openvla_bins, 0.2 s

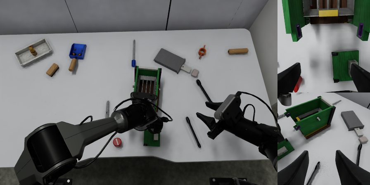R 217 59 735, -62 -32 72, 67 -69 28, 43. L 7 119 811, -1 31 95, 99 13 -4, 87. Camera 853, -1 -40 -92

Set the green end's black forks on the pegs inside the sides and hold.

128 128 128 128 128 128 112 135 132 128 133 127 127 223
